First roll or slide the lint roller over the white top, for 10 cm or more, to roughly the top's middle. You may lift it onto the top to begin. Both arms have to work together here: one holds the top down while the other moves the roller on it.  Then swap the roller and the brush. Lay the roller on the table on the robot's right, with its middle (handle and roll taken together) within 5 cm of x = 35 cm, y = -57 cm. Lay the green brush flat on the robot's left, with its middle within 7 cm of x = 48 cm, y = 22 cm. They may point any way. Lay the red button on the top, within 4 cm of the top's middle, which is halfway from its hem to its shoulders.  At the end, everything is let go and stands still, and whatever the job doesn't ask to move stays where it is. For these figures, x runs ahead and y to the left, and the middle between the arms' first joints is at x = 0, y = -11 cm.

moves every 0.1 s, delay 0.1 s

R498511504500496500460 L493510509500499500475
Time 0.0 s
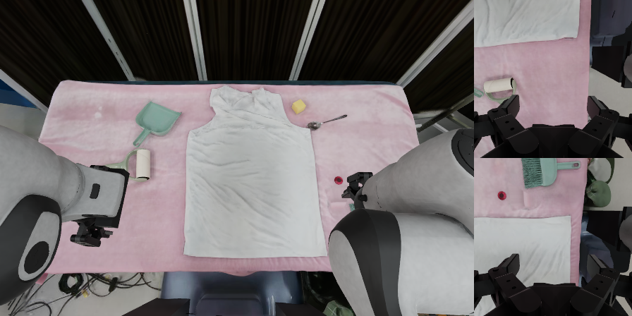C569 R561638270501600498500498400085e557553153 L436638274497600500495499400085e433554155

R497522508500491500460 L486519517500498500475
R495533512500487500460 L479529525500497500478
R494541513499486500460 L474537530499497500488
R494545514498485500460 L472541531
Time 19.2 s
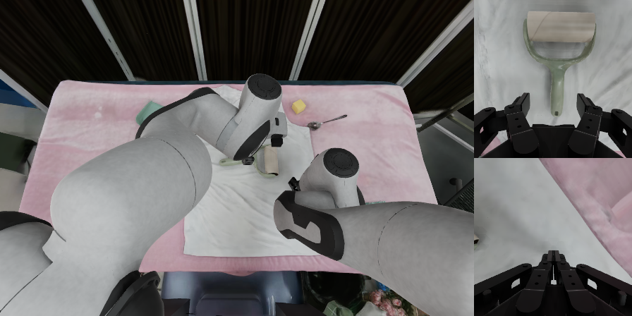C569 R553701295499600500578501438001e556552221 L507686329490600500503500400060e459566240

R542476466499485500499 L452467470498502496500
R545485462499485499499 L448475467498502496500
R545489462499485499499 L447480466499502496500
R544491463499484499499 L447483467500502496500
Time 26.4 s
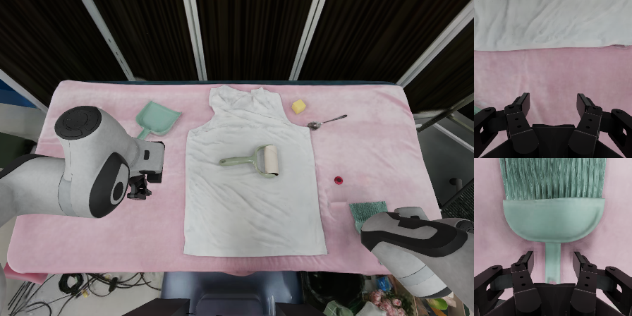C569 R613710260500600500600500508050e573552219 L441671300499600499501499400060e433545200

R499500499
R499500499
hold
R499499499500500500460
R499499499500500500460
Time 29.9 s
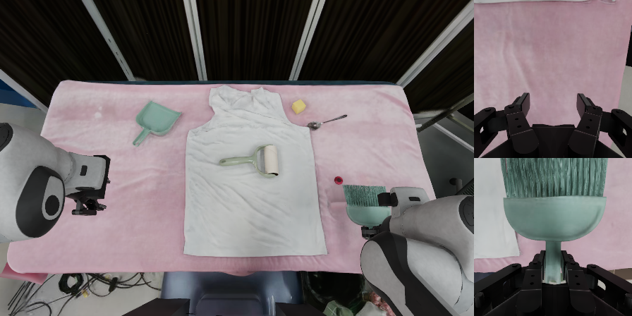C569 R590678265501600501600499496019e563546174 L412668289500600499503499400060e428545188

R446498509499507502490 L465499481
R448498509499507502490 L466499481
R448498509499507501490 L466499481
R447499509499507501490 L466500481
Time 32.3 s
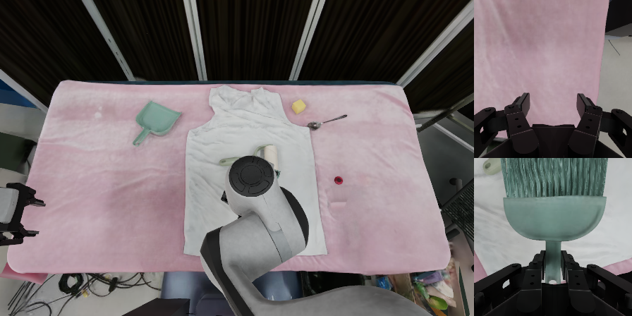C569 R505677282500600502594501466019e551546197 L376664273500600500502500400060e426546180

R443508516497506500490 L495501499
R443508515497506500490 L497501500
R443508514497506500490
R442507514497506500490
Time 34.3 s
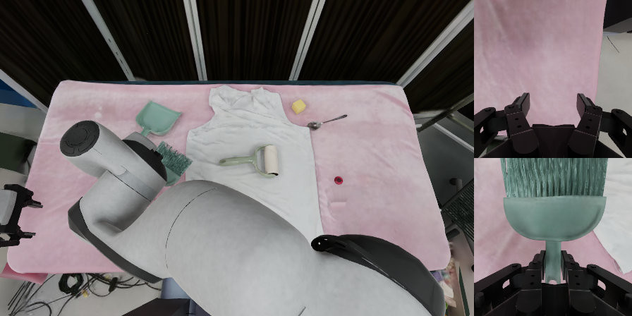C569 R434678297499600502582502443019e523567231 L374665272499600499501499400060e425546181

R446523514497506499490
R449531514498506499490
R452535514498506499490
R460543512498506499490
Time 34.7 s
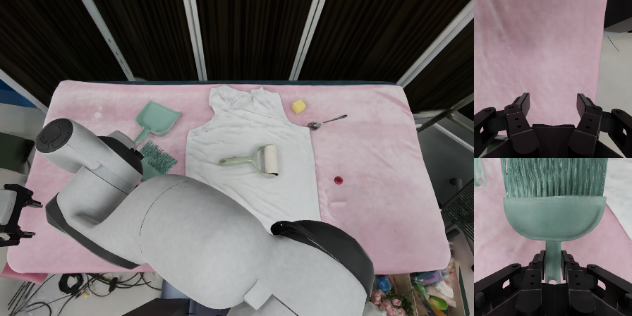C569 R422682300499600502580502440019e514577236 L374665272499600499501499400060e425546181

R467548510498506500490
R474549509498506500490
R480538507498505500490
R483532507499504501490
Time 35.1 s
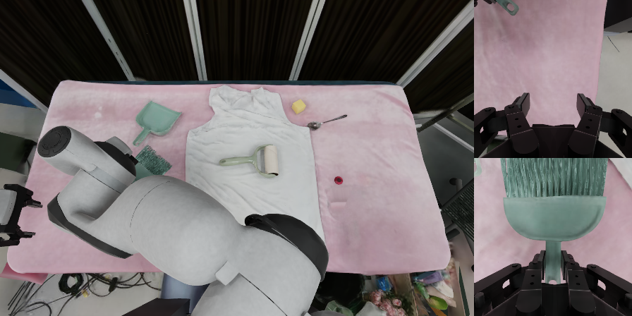C569 R415695301500600501577500436019e508588239 L374665272499600499501499400060e425546181

R485527506
R487524505
R488523503
R489521503
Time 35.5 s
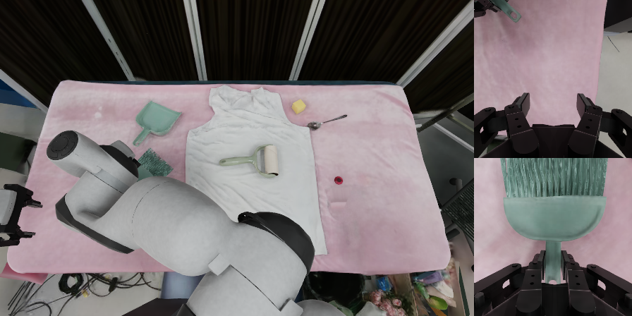C569 R414702302501600500576499434019e505594241 L374665272499600499501499400060e425546181

R489518502
R489516503
R489515503
R489515503
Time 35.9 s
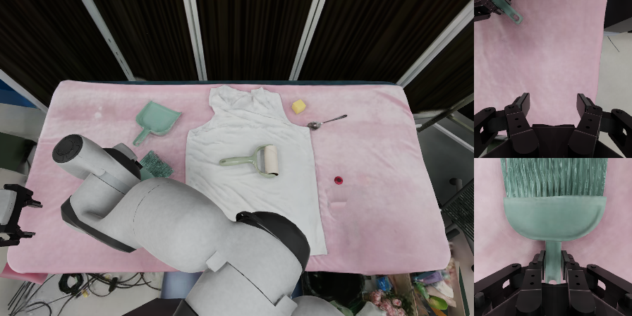C569 R413706302501600500576499434019e504596241 L374665272499600499501499400060e425546181

R490515502
R490512502
R490510502
R490507502
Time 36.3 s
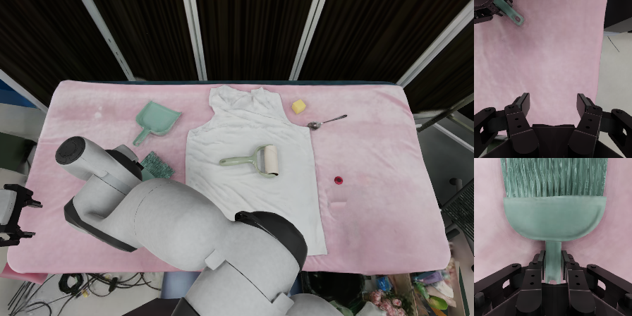C569 R413708302501600500576499434019e504598242 L374665272499600499501499400060e425546181

R490506502
R490505502
R490506502
R492506502
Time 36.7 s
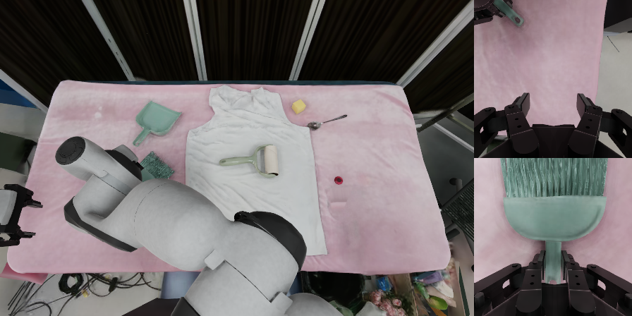C569 R413709303500600500575500434019e504599242 L374665272499600499501499400060e425546181

R494505501
R497503501
hold
hold
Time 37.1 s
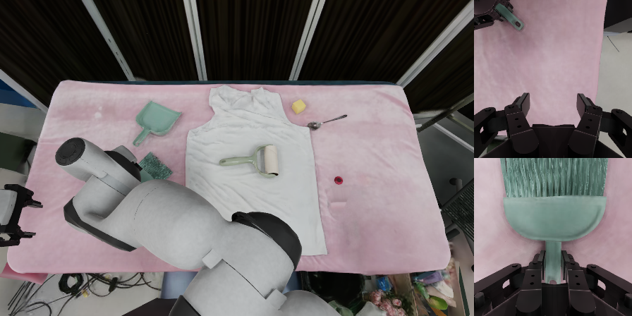C569 R411710303499600500575501434019e503601242 L374665272499600499501499400060e425546181

hold
hold
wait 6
R501498499500500499540
R501498499500500499540
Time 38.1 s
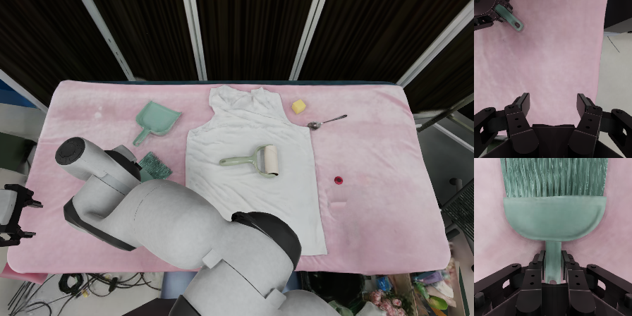C569 R411710303499600500575501433020e503601242 L374665272499600499501499400060e425546181

R501497499500500499540
R501496499500500499530
R501481499500500499521
R501467499500500499512
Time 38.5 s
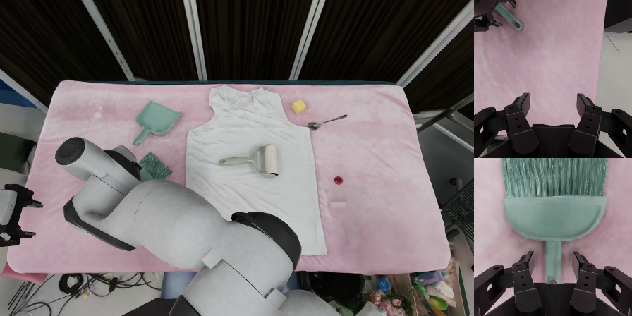C569 R411710303499600500575501433053e503601242 L374665272499600499501499400060e425546181

R505454499499503499500
R508447498499506499500
R518449498498509499500
R527454498498511500500
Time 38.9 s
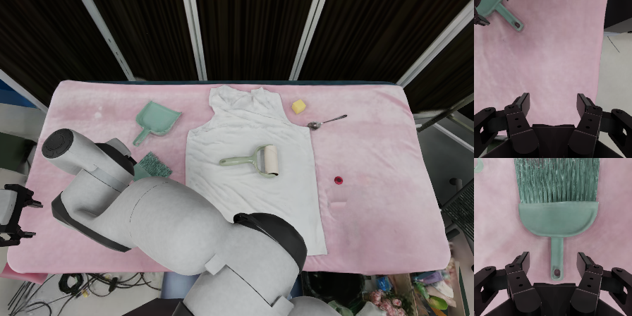C569 R410699305499600502573502432060e504596241 L374665272499600499501499400060e425546181

R539466499497511500500
R549475500496512499500
R555485501496512499500
R557492501497512500500
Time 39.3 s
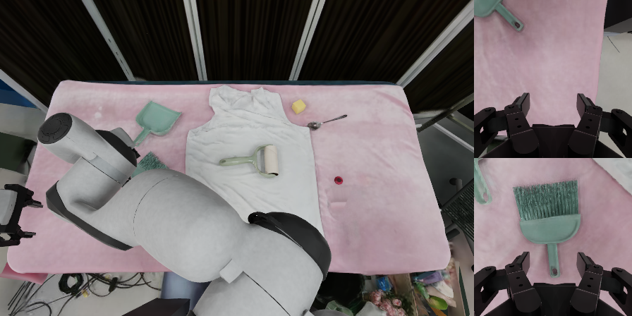C569 R418688308500600502566502425060e509587240 L374665272499600499501499400060e425546181

R556497501498512500500
R555500500498512501500
R555500500499512501500
R554499500499512501500
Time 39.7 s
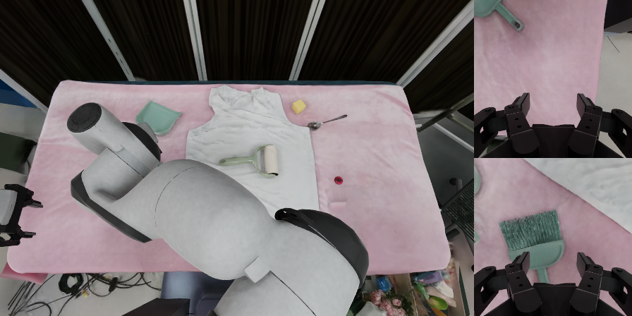C569 R433688312501600501557500418060e516579239 L374665272499600499502499400060e425546181

R554499501499512501500
R553498501499512502500
R553498502499512502500
R553498502499512502500
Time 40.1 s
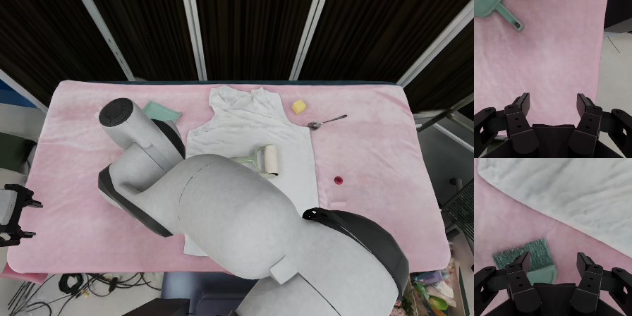C569 R447688315501600501548500412060e522574239 L374665272499600499502499400060e425546181

R552498502499512502500
R552499501499512502500
R551499501500513502500
R551499502500513502500
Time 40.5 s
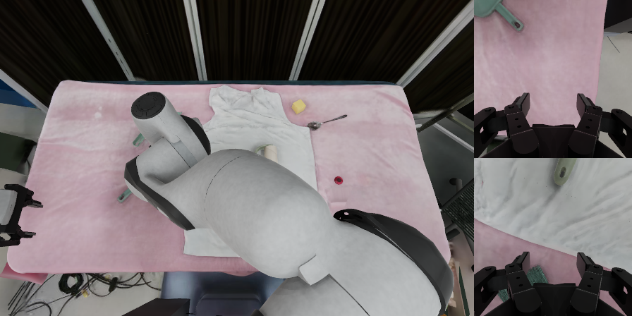C569 R462688319501600501538500408060e528570238 L374665272499600499502499400060e425546181

R550499502500513502500
R550499502499512502500
R550499502499512502500
R550499503500512502500
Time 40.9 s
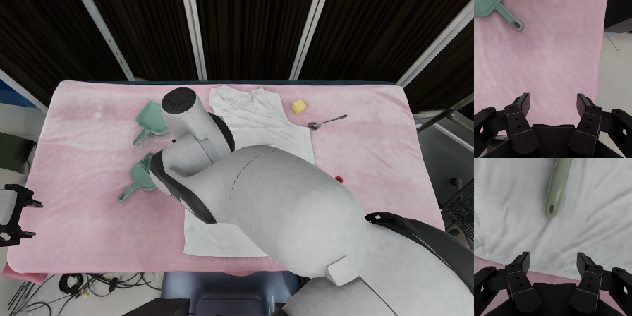C569 R476689322501600501528500404060e533567237 L374665272499600499502499400060e425546181

R549499503500512502500
R549499503500512502500
R534499499500509502500
R531499499500509502500
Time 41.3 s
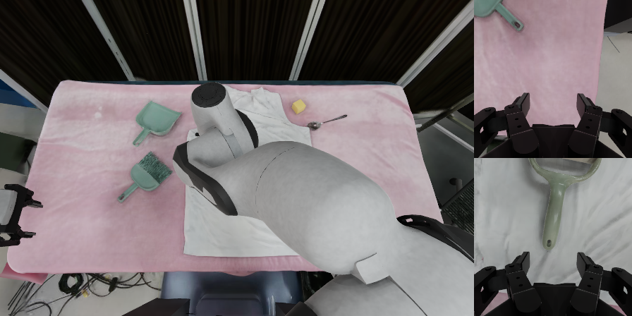C569 R490689325502600500517500402060e537565237 L374665272499600499502499400060e425546181

R527499498500508502500
R527499498500508502500
R521499497500506502500
R519499497500506502500
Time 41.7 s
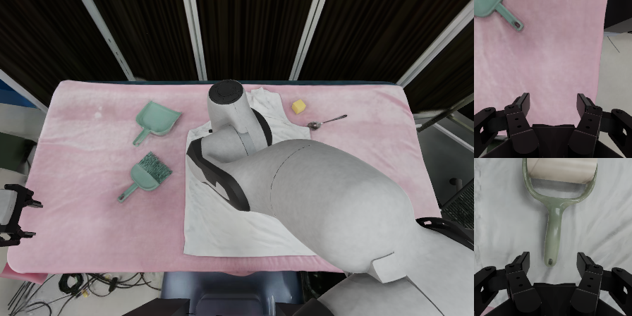C569 R498689327502600500511500401060e539564237 L374665272499600499502499400060e425546181

R517499497500506502500
R516499497500505502500
R515499497500505502500
R514499497500505502500
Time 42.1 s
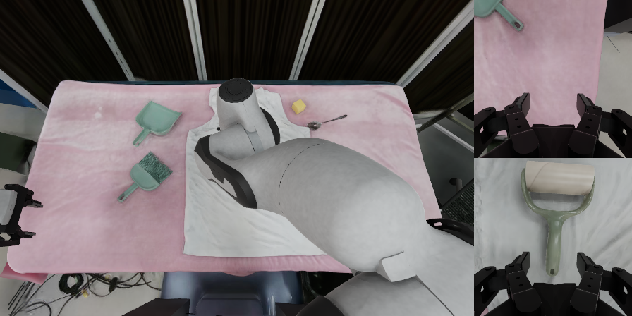C569 R503690328502600500507500400060e541563236 L374665272499600499502499400060e425546181

R512499497500504502500
R512499497500504502500
R512499496500504503500
R509499496500504503500
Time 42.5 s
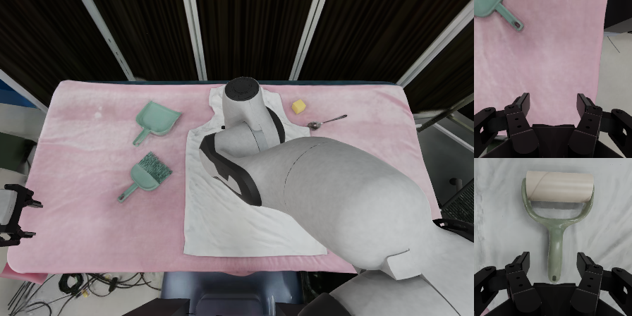C569 R506690329502600500505500400060e541563237 L374665272499600499502499400060e425546181

R507498495500503502500
R504498494
R503498494
R503499494
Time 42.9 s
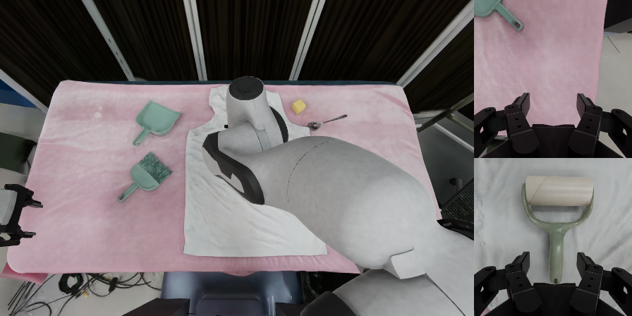C569 R507690329502600500503500400060e542563237 L374665272499600499502499400060e425546181

R503499494
R502499495
R502499496
R501499498
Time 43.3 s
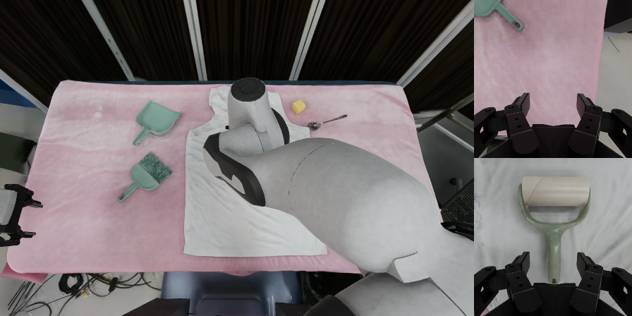C569 R507689328501600500502500400060e542562236 L374665272499600499502499400060e425546181

hold
hold
hold
hold
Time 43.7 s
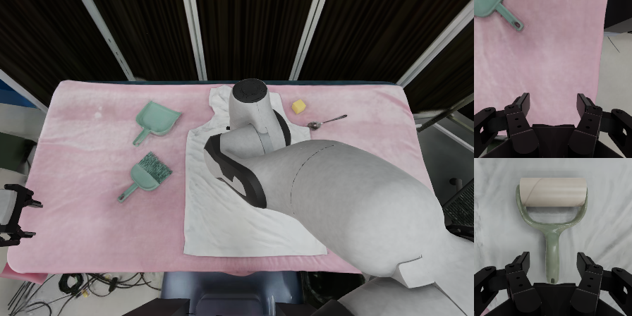C569 R508689327500600500501500400060e542562235 L374665272499600499502499400060e425546181

R499512501
R498521501500498500500
R497527502
R497525502
R496524504
R496522504
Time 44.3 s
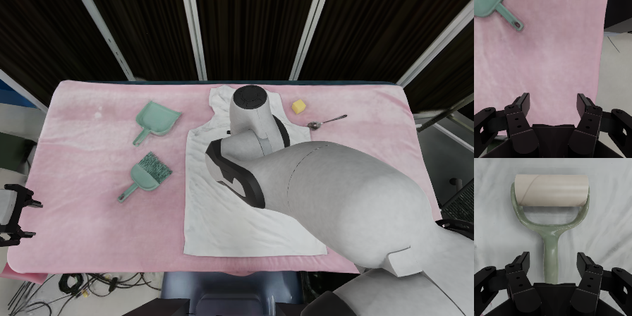C569 R508694327500600500502500400060e542563237 L374665272499600499502499400060e425546181

R496520505
R495518505
R495517505
R495517505
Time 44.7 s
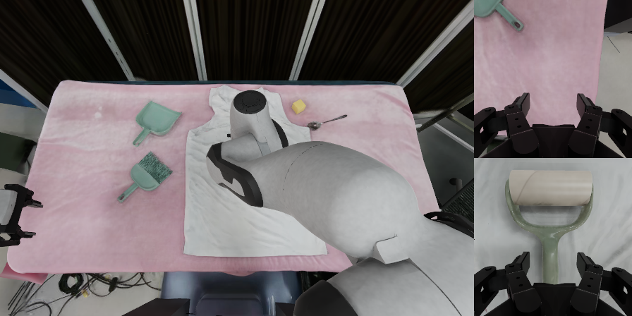C569 R508698326500600500502500400060e541565239 L374665272499600499502499400060e425546181

R495517505
R494516506
R494513506
R495510506
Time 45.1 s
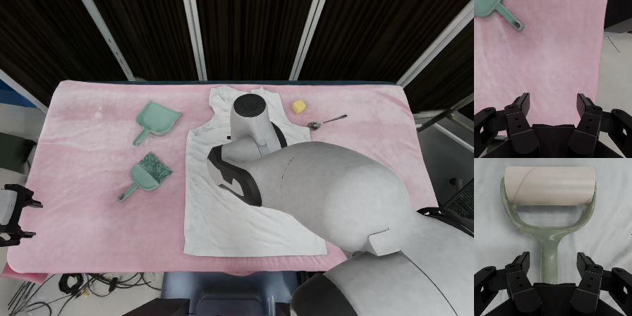C569 R508701326500600500502500400060e541566240 L374665272499600499502499400060e425546181

R495508506
R494506506
R494506506
R495506506
R495506506
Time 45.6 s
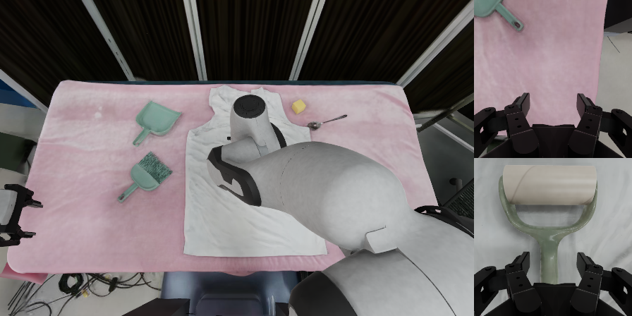C569 R507702326500600500502500400060e541567241 L374665272499600499502499400060e425546181

R496505505
R498503504
R500501502
R502499501
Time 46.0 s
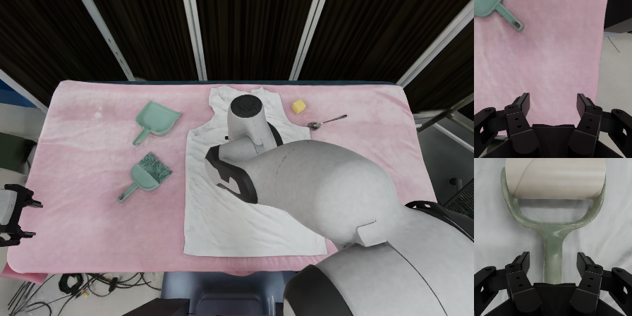C569 R506703328500600500503500400060e540568242 L374665272499600499502499400060e425546181

R502498500
R503498499
R503499499
R502499498
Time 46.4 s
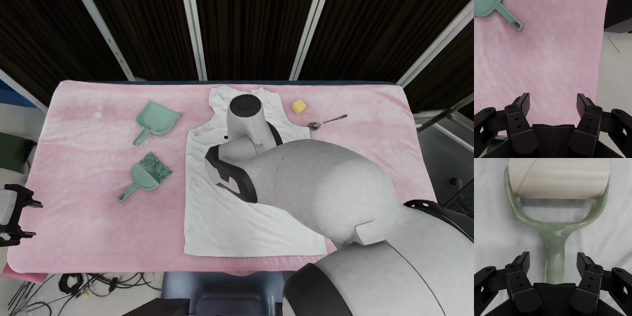C569 R506703328500600501503501400060e540569242 L374665272499600499502499400060e425546181

R502499498
R502499498
R502499498
R502499498
R501499498
R501499498499500500460
R500499498500500500460
R500498498500500500460
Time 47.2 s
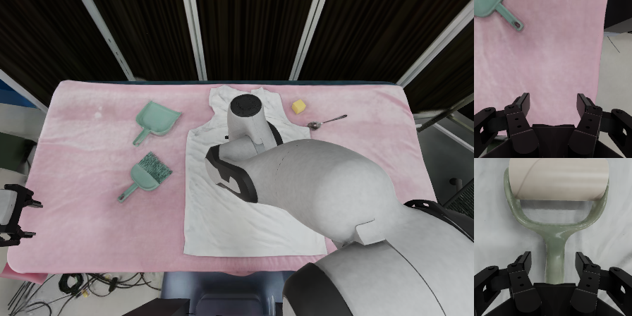C569 R506703328500600500503500400051e540569242 L374665272499600499502499400060e425546181

R500498499500500500460
R500498499500500501464
R500498499500500501472
R500498499500500501473
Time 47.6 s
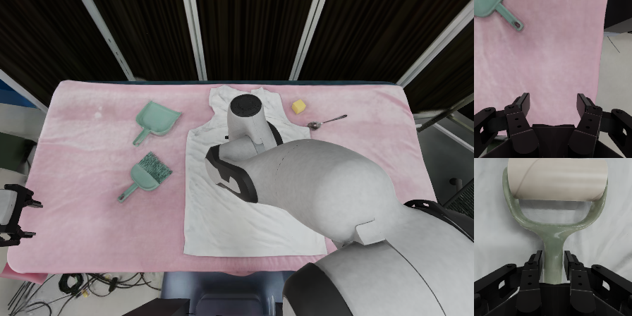C569 R506703328500600500503500400028e540569242 L374665272499600499502499400060e425546181

R500498499500500501473
R500499499
R499499498
R499499498
R498499499
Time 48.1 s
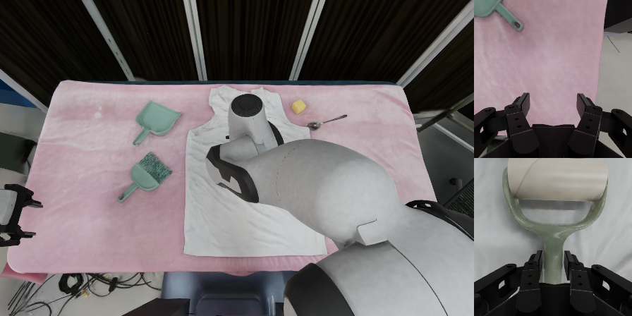C569 R507703328500600500503500400028e540568242 L374665272499600499502499400060e425546181

R498485500
R499472500
R499459500
R500452499
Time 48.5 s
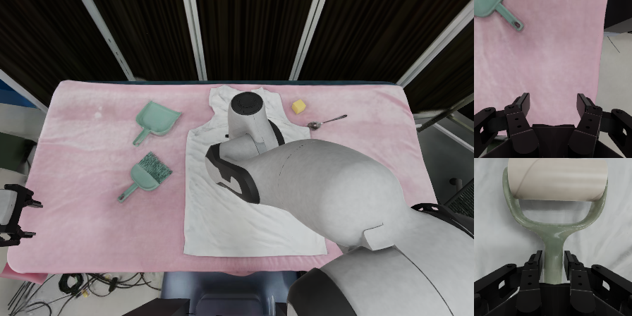C569 R506699328500600501503501400028e541566240 L374665272499600499502499400060e425546181

R501449497
R503450496
R510455491
R516460488
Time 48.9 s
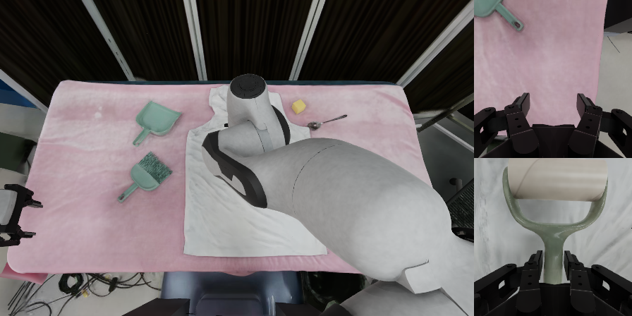C569 R507684328500600501504501400028e543560234 L374665272499600499502499400060e425546181

R526470483
R533479479
R539490476
R541497475
